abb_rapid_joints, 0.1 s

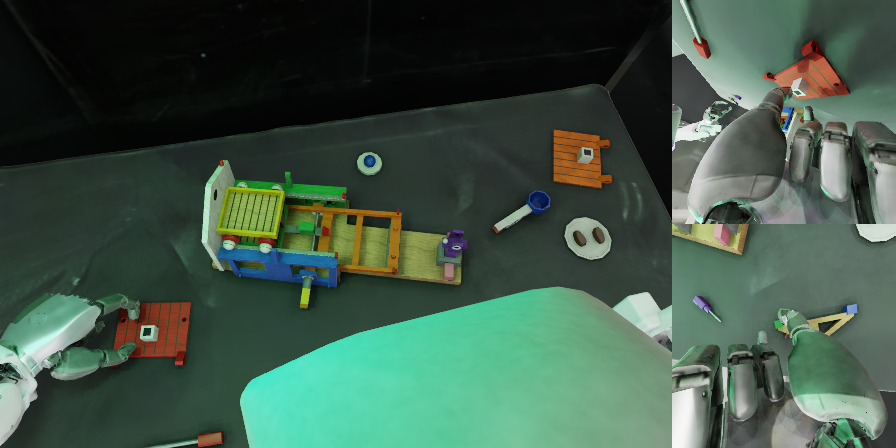R joints 114 -100 -58 122 113 -56 4, 241 -266 60, 67 32 -67, 63 -72 28, 34, tips -48 -73 199, -46 -117 200, -25 -78 97, -5 -81 91, 14 -86 82. L joints 36 -75 19 84 -97 -17 27, 380 333 46, 5 -44 -90, 99 -12 11, 34, tips -48 73 196, -47 115 196, -27 76 99, -5 78 94, 13 84 84. Camera 159 60 799, 41 -7 -91, -17 -98 0
T_ROB_R: MoveAbsJ [113.9,-100.5,-57.6,122.1,113.3,-55.7,3.9], vmax, fine, tool0;
T_ROB_R: g_MoveTo 33.7;
T_ROB_R: Set_thumb [-48.0,-73.3,199.1];
T_ROB_R: Set_index [-46.0,-117.1,199.6];
T_ROB_R: Set_middle [-25.2,-78.0,96.9];
T_ROB_R: Set_ring [-4.7,-80.9,91.5];
T_ROB_R: Set_little [13.6,-86.3,81.7];
T_ROB_L: MoveAbsJ [36.1,-75.1,19.3,83.6,-97.0,-16.7,26.7], vmax, fine, tool0;
T_ROB_L: g_MoveTo 34.0;
T_ROB_L: Set_thumb [-48.2,73.1,196.3];
T_ROB_L: Set_index [-47.0,115.2,196.4];
T_ROB_L: Set_middle [-26.5,76.1,98.6];
T_ROB_L: Set_ring [-5.5,78.4,94.0];
T_ROB_L: Set_little [12.8,84.2,83.9];

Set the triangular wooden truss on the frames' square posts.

T_ROB_R: MoveAbsJ [113.4,-102.0,-57.6,121.9,117.0,-55.2,5.0], vmax, fine, tool0;
T_ROB_R: g_MoveTo 33.6;
T_ROB_R: Set_middle [-25.2,-78.1,96.8];
T_ROB_L: g_MoveTo 35.6;
T_ROB_L: Set_thumb [-48.0,73.6,196.2];
T_ROB_L: Set_index [-46.7,114.5,196.2];
T_ROB_L: Set_little [12.8,84.3,83.8];
